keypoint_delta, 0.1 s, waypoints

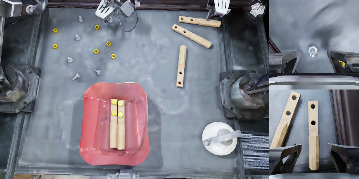R 321 755 591, -25 97 4, 17 1 98, 52. L -109 806 599, 0 100 -1, -52 -1 -85, 52. Camera 831, 0 95 30, 100 0 0

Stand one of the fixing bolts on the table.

R499499501503501503502501494 L500499501505500505500498498
